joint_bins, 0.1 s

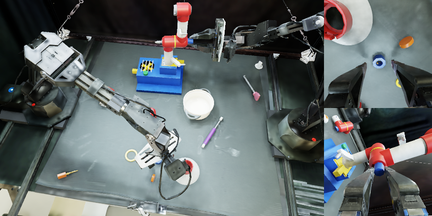R joints -56 15 34 111 74 147, 239 -62 206, -16 99 0, 32 5 95, 19. L joints -19 35 -10 0 64 24, -160 5 28, -1 -2 -100, -71 70 0, 47. Camera -426 -59 777, 53 9 -84, 15 -99 -2

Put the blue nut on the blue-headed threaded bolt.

128 128 128 128 128 128 0 128 128 128 128 128 128 194
